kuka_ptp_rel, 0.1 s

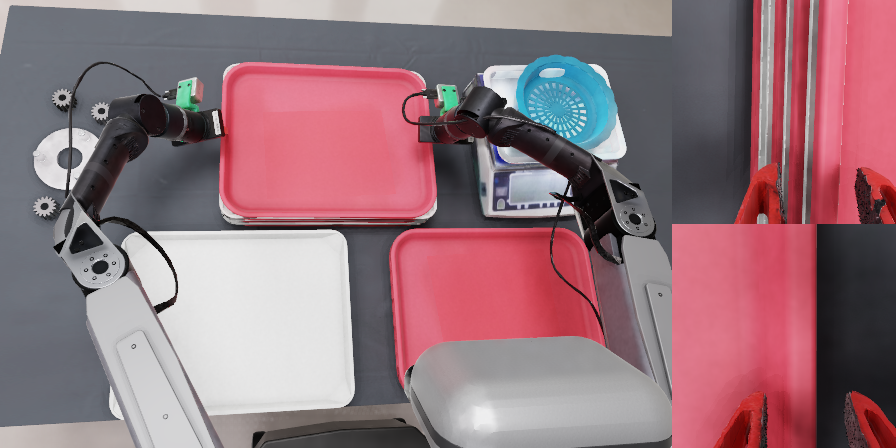R joints 29 166 -117 -23 -72 56, 619 -146 95, 27 -2 -96, -4 -100 0, 24. L joints -27 150 -135 -22 52 -7, 636 297 93, 30 -45 -84, -3 -89 46, 24. Camera 183 206 1010, 27 -14 -95, -7 -99 13

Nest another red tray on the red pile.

R: PTP_REL {A1 -0.13, A2 0.00, A3 0.01, A4 -0.13, A5 0.08, A6 0.03}
R: GRIP(25.0)
L: PTP_REL {A1 0.11, A2 0.15, A3 -0.31, A4 -0.13, A5 -0.04, A6 0.28}
L: GRIP(25.2)
